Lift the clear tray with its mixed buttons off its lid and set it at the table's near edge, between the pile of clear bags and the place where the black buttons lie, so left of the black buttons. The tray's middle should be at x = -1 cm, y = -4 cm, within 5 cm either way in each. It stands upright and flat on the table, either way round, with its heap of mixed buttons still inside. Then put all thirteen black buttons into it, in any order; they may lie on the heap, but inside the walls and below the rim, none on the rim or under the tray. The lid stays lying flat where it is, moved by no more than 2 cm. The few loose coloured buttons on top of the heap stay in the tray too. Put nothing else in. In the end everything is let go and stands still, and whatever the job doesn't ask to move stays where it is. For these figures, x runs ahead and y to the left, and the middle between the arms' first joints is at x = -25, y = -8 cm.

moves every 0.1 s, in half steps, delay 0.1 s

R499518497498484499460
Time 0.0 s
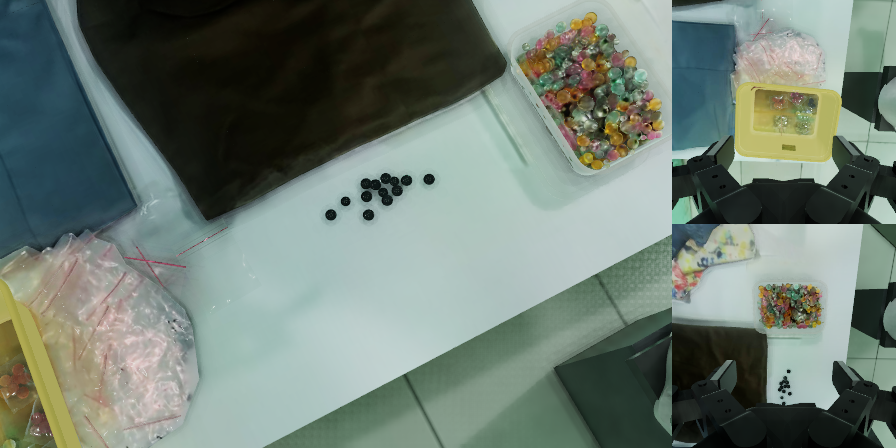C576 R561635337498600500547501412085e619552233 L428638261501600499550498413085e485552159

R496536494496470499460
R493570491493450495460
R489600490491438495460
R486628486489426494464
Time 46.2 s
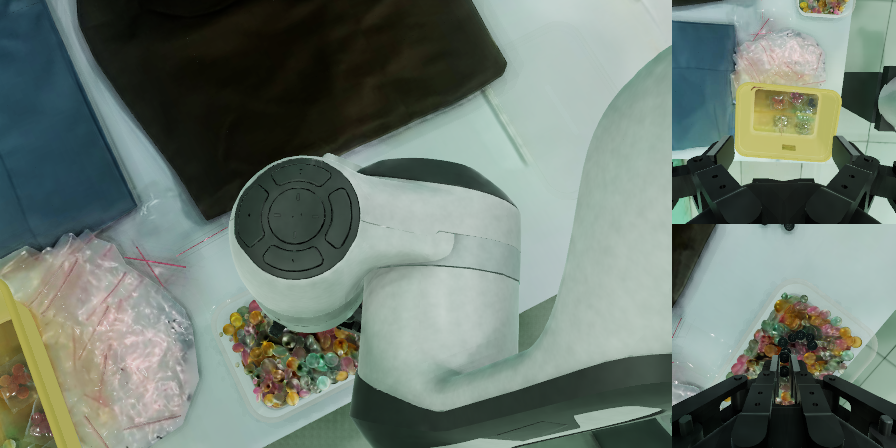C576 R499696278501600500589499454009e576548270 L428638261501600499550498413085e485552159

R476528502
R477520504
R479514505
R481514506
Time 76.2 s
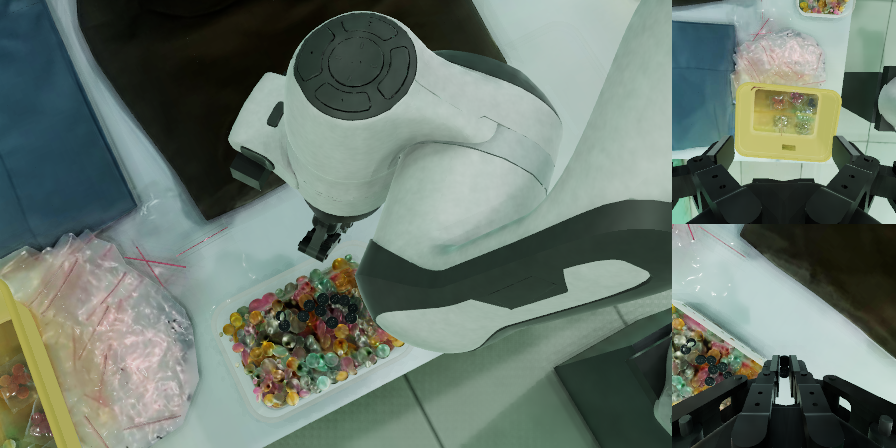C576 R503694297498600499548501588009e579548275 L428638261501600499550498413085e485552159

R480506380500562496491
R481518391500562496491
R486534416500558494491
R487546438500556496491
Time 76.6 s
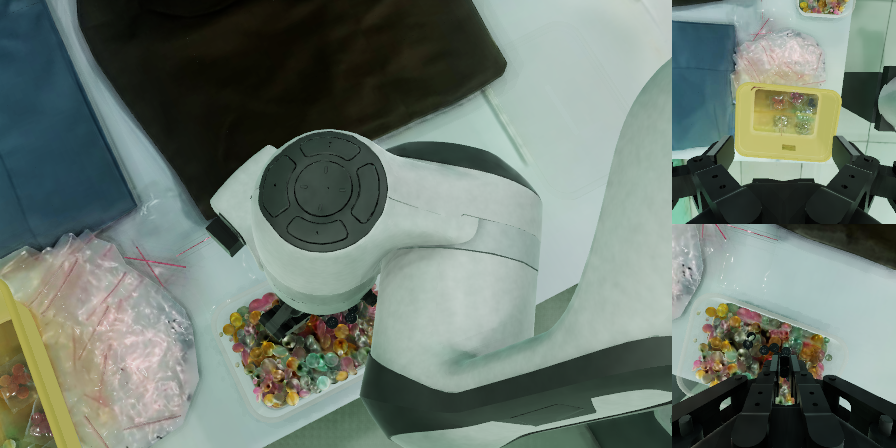C576 R500694279498600500571501570009e578547270 L428638261501600499550498413085e485552159

R489548462499550497491
R488544481498544499491
R490532492498530499491
R491522497498518499491
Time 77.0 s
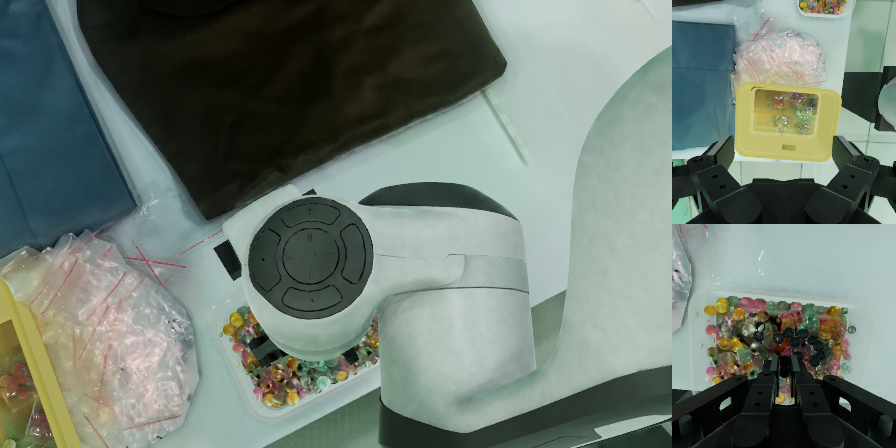C576 R499699273500600500585500552009e574549272 L428638261501600499550498413085e485552159

R491514497500510500491
R491510497500506500491
R491508495
R491508495
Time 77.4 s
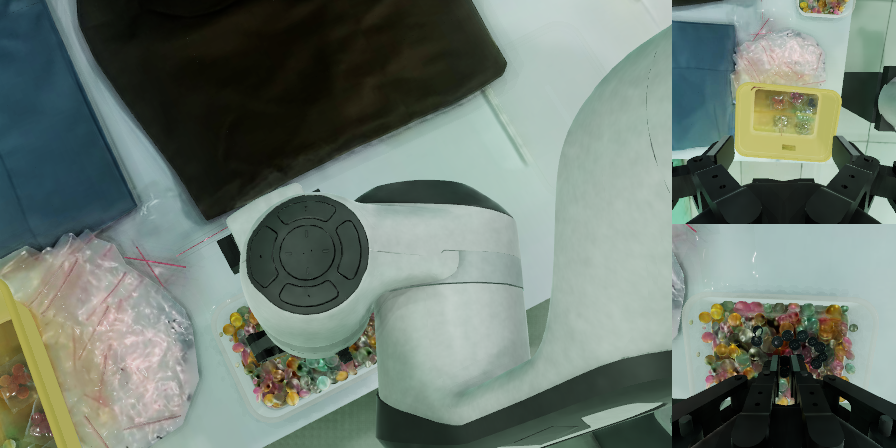C576 R499700274500600500588500548009e572550273 L428638261501600499550498413085e485552159

R493508495
R495506496
R498504499
hold
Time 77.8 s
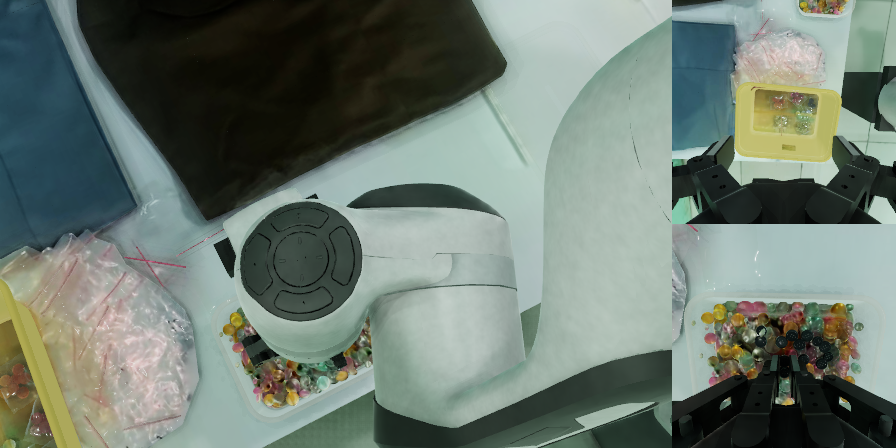C576 R498701273500600500588500547009e571550274 L428638261501600499550498413085e485552159

hold
hold
hold
hold
R502498501500500500517
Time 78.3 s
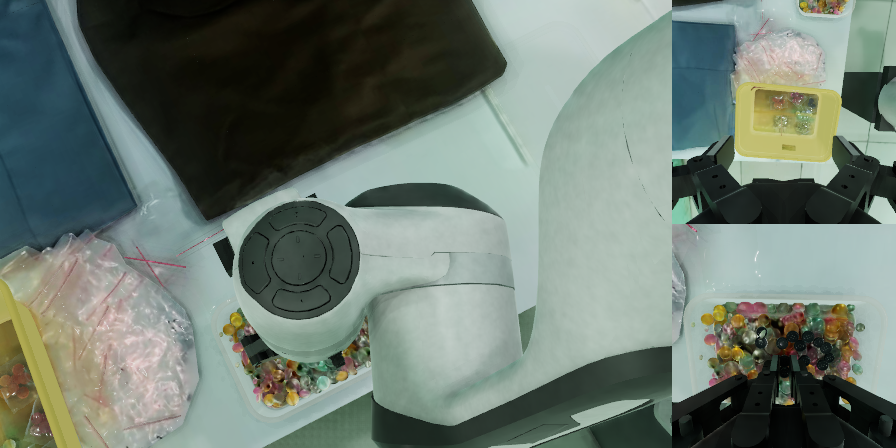C576 R498701273500600500588500547009e571550274 L428638261501600499550498413085e485552159

R502498501500500500517
R502498501500500500516
R502498501500500500508
hold
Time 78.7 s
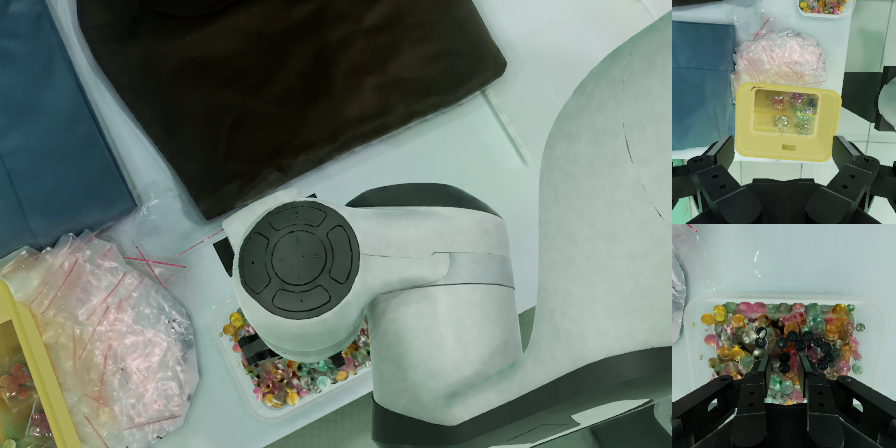C576 R498701273500600500588500547026e571550274 L428638261501600499550498413085e485552159

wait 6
R501476503
R503452503
R517416517
R533386531
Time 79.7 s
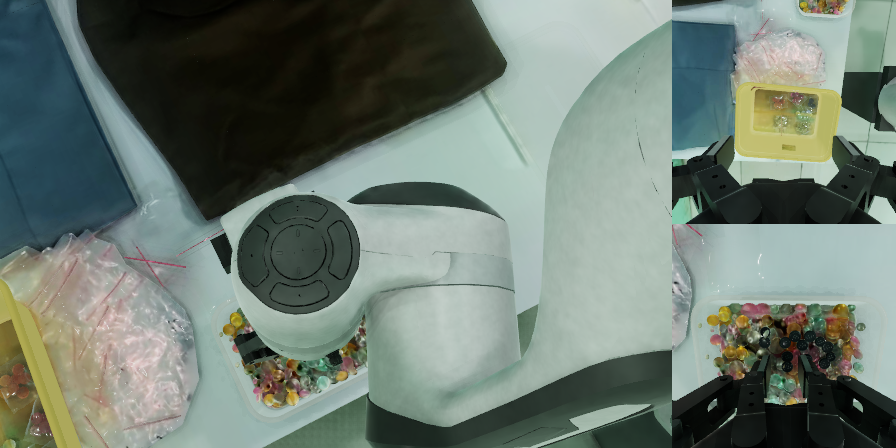C576 R497699273499600499589501545026e574549272 L428638261501600499550498413085e485552159

R556378557505496498540
R576380573505496498540
R584406574505496498540
R585430570503498499540
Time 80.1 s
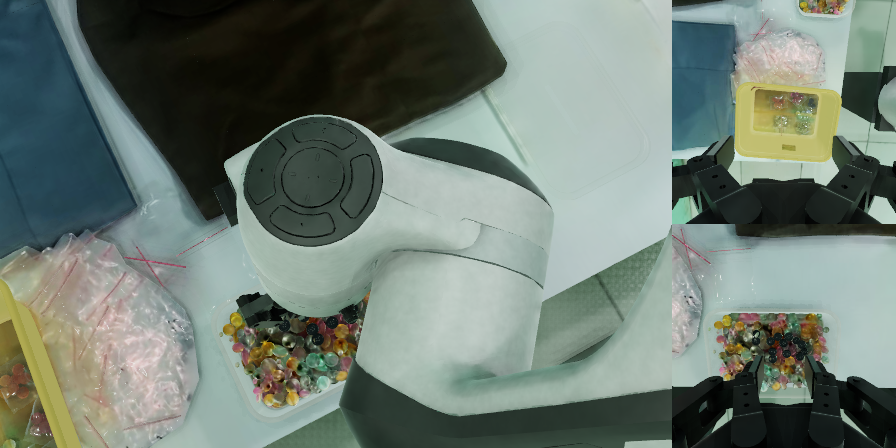C576 R501683280499600499589501546042e588545263 L428638261501600499550498413085e485552159

R564460545501498498539
R545482523501498498531
R528496504499498497523
R520502497497498497515
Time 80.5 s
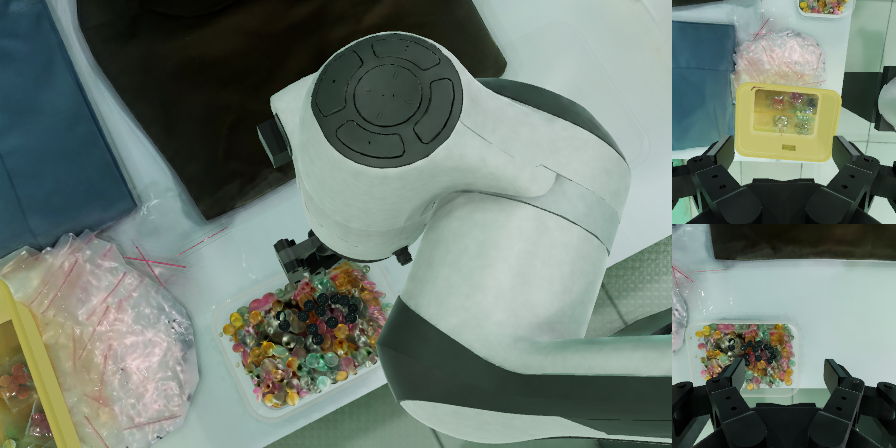C576 R508676288499600501589501545074e599544256 L428638261501600499550498413085e485552159

R517502495497498497506
R515502495
R511500498
R507498498
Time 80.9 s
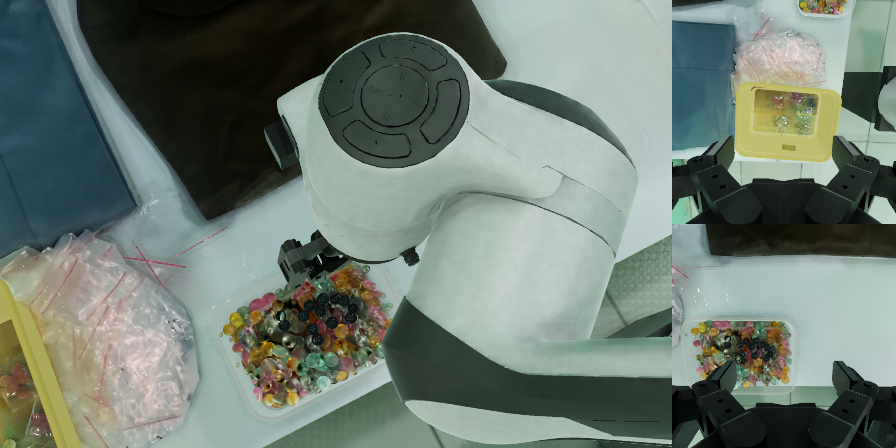C576 R509676288500600501589500546085e600544256 L428638261501600499550498413085e485552159

R504498500
hold
hold
hold
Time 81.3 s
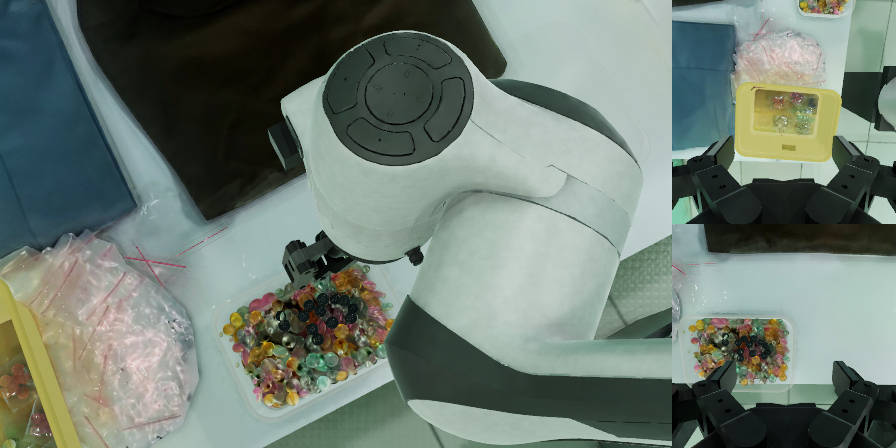C576 R510676288500600500589500546085e600544255 L428638261501600499550498413085e485552159

hold
hold
hold
hold
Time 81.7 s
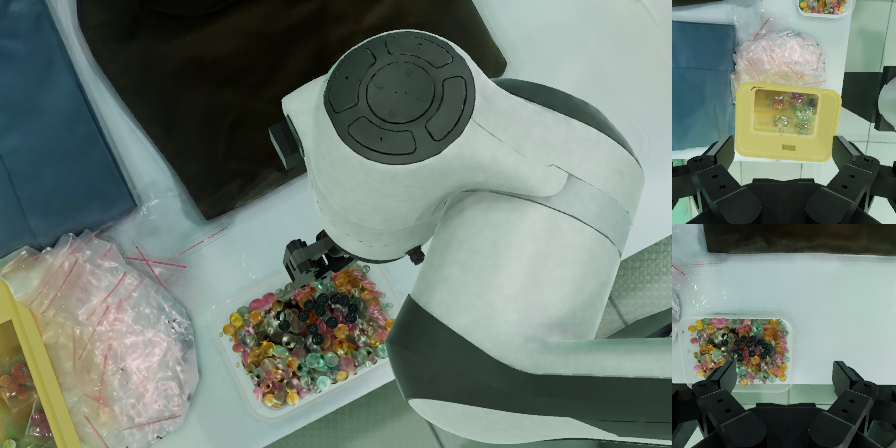C576 R510676288500600500589500546085e600544255 L428638261501600499550498413085e485552159

hold
hold
hold
hold
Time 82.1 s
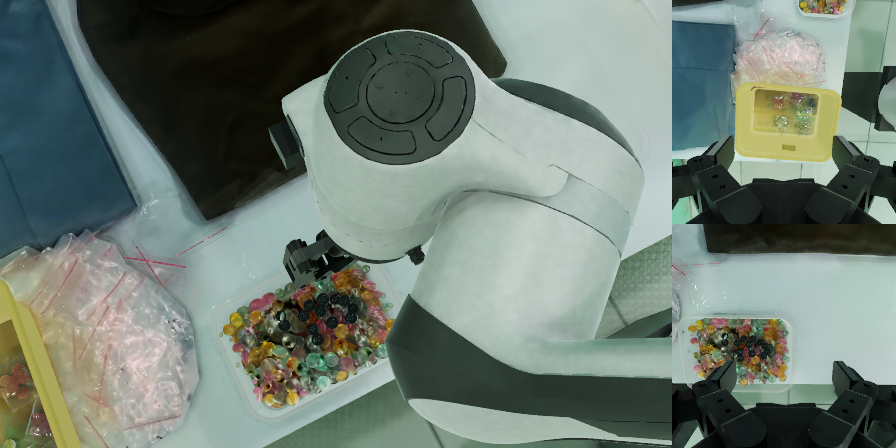C576 R510676288500600500589500546085e600544255 L428638261501600499550498413085e485552159

hold
hold
hold
hold
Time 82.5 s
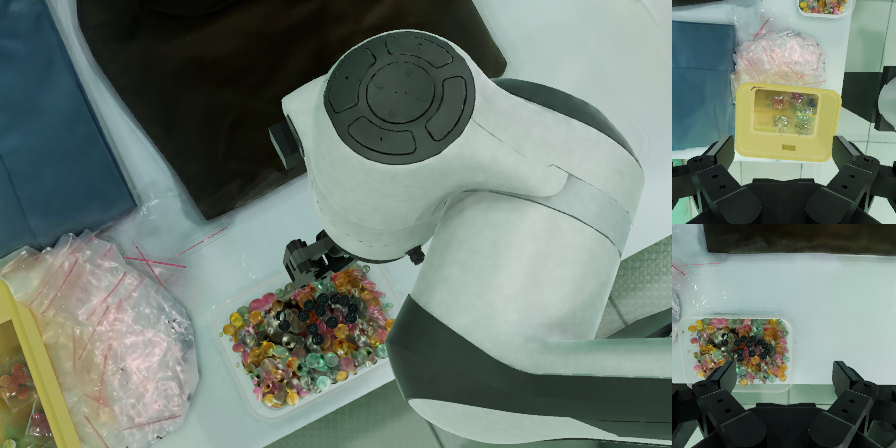C576 R510676288500600500589500546085e600544255 L428638261501600499550498413085e485552159

done
